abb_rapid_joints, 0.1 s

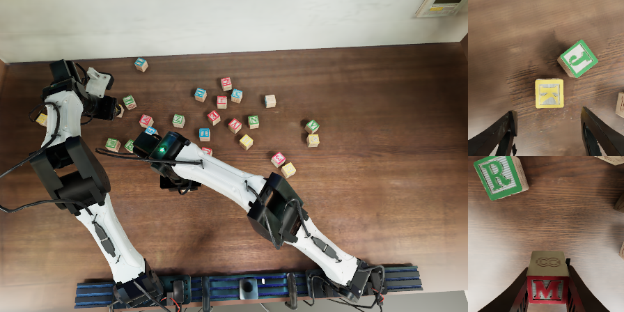R joints 56 143 132 -78 0 55, 272 159 67, 1 2 -100, 3 -100 -2, 29. L joints 19 136 115 -48 13 32, 523 401 59, 39 -10 -92, -22 -98 1, 58. Camera 22 31 908, 36 -1 -93, -4 -100 -1
T_ROB_R: MoveAbsJ [56.2,142.6,131.6,-78.0,0.0,55.5], vmax, fine, tool0;
T_ROB_R: g_MoveTo 29.3;
T_ROB_L: MoveAbsJ [19.4,136.4,114.9,-48.1,13.1,31.7], vmax, fine, tool0;
T_ROB_L: g_MoveTo 58.5;

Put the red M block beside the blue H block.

T_ROB_R: MoveAbsJ [55.5,142.9,127.3,-75.7,0.2,54.9], vmax, fine, tool0;
T_ROB_R: g_MoveTo 14.4;
T_ROB_L: MoveAbsJ [18.6,138.8,115.3,-46.2,12.5,31.6], vmax, fine, tool0;
T_ROB_L: g_MoveTo 59.4;
